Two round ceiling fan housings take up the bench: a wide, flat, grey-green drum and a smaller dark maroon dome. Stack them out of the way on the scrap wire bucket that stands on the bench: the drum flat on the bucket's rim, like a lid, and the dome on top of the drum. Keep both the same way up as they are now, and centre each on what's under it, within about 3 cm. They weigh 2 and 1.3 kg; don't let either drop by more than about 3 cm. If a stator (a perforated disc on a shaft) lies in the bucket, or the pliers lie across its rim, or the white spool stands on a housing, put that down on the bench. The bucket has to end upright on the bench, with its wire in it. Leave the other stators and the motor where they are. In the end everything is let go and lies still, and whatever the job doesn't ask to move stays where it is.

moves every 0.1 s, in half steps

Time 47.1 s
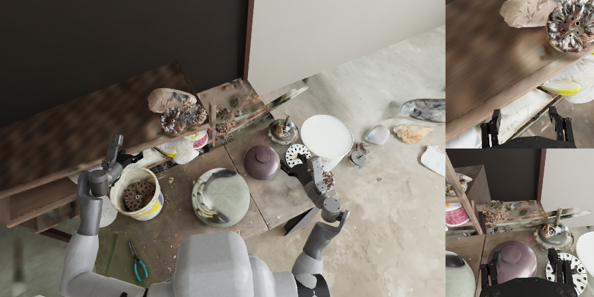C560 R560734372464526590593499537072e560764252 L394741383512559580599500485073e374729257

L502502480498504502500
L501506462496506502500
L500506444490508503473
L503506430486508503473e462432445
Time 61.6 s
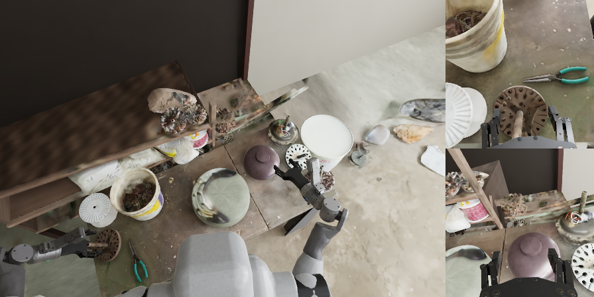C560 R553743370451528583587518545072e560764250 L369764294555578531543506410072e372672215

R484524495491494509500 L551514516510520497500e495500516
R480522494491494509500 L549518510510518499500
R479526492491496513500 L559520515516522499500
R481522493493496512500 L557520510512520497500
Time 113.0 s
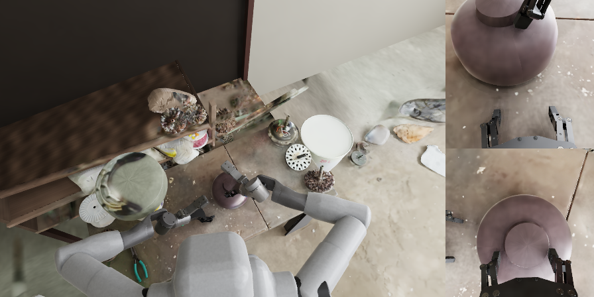C560 R501781357466587536569497572073e596707303 L474799335561568540555501416073e373715272

R493500491
R494500496
R496500496
hold
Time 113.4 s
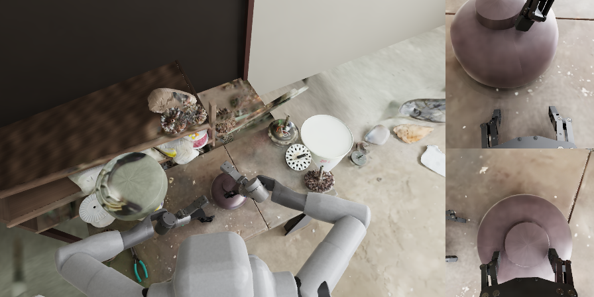C560 R500781356465587535569498573073e596707303 L474799335561568540555501416073e373715272

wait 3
R507496513
R516492525
R518476525
R518462527
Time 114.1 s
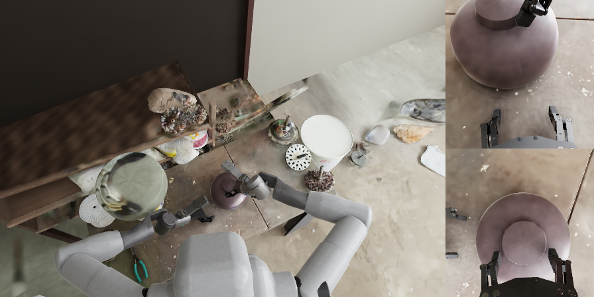C560 R501780357464588532567501574073e597706303 L474799335561568540555501416073e373715272

R512448525506504502500
R510444523506504504500
R516456531501510514500
R521470540498516526500e528486472
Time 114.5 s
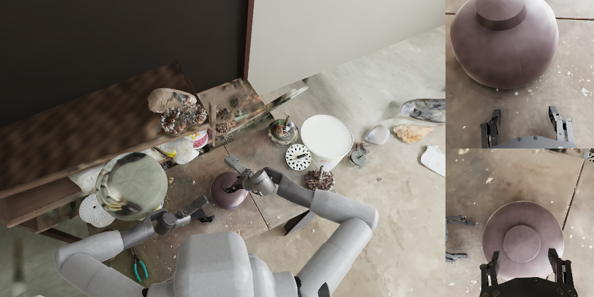C560 R501772358459586532568506573073e599703301 L474799335561568540555501416073e373715272

R533486545496520530500
R537498543496518528500
R537504543496518528500
R537504541496520530500
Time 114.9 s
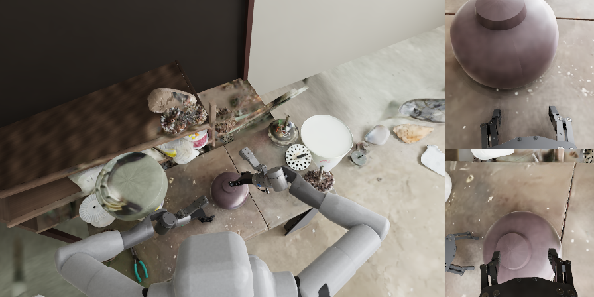C560 R505771365442574533572529563073e605704294 L474799335561568540555501416073e373715272

R537506541494520530500
R537508539494518530500
R533510537494520528500 L500500504
R534512533494520528500 L502500506500498498500
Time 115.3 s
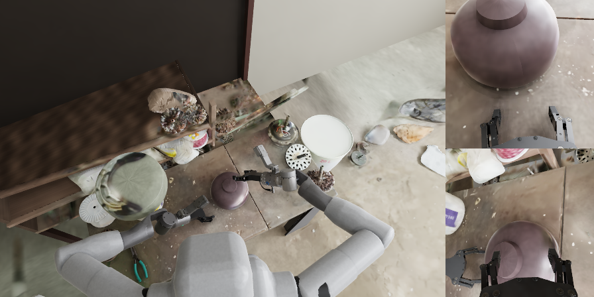C560 R509773370429561536569550552073e608706290 L474799336561568541555501416073e373715272

R528514528496518530500 L501500508
R528516526494518528500 L503498508500496498500
R526520522494518528500 L503498508
R526520524494518530500 L506498506500496500500
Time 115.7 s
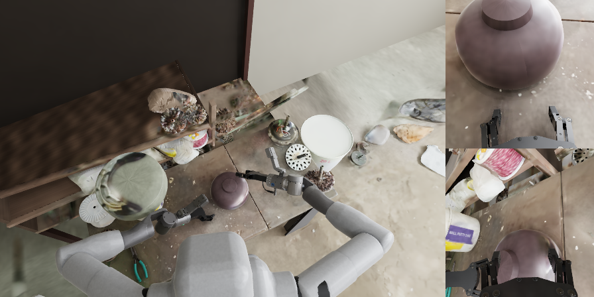C560 R512775373421545541560569541073e608710287 L474799337561567542557500418073e374716272

R528524522492516529500 L503498508
R532524527494516528500 L506496506500498498500
R540524529494516528500 L503498508
R544526529492514527500 L503498508500496498500
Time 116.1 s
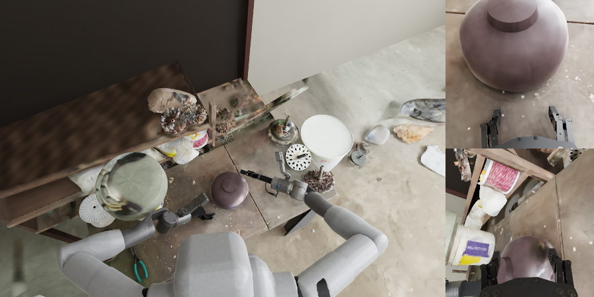C560 R517779377416527547544584531073e606716287 L474799339560567543559500419073e374716273

R532520523495510514500 L504498506
R527520518497506510500 L504498504
R525514518497506514500 L504496504
R529522518495508512500 L504496506500498500500
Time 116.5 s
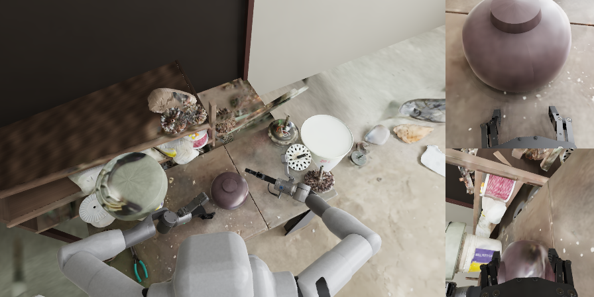C560 R521782379415519549535590525073e603721288 L474799339560567544560500420073e374717273

R523514516497506510500 L504498504
R515514511 L504498504
R508514507500502500500 L504498504502498498500
R506512504 L502498504
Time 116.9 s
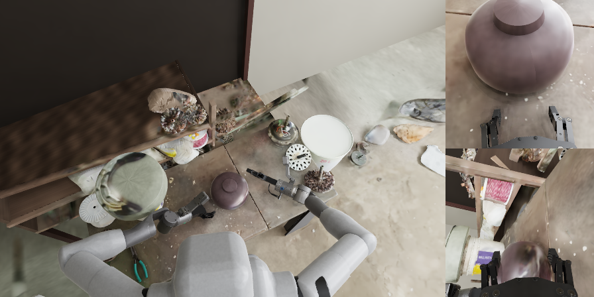C560 R522785380415516550531592524073e601723289 L475799340559567545561500421073e375717273

R506512504500502500500 L502498502
R506512504500504500500 L502498504
R506512504500504500500 L502498504
R508508505 L504496504
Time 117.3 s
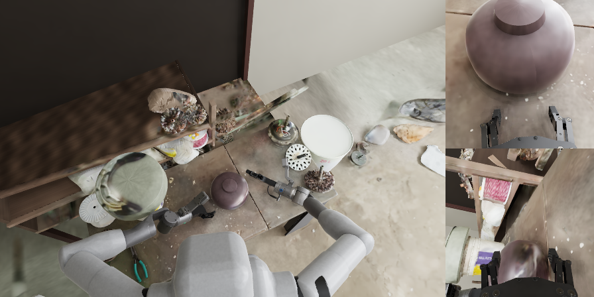C560 R521787379415514551529593522073e600725289 L475799340559566545561500421073e375717273

R510502507 L502498502
R509500509
R509500509
R509500509
R510500507
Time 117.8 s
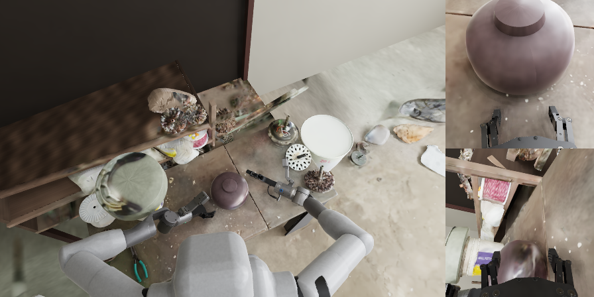C560 R521788379415515551529593522073e600725289 L475799340559566545561500421073e375717273

R508498507
R506498504
R502498504
hold
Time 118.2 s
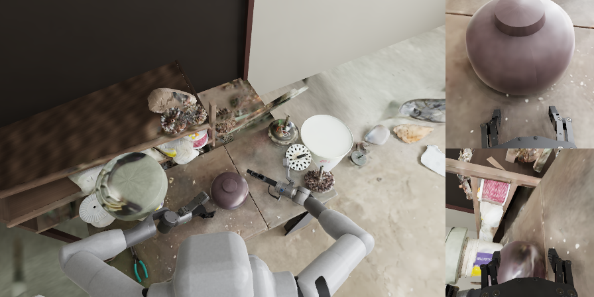C560 R522787380416515552530593522073e600725289 L475799340559566546561500421073e375717273

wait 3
R494508494500498502500 L504506502
R487514487 L510512505500498500500
R480516478 L514514507
R476514472498496502500 L516510507
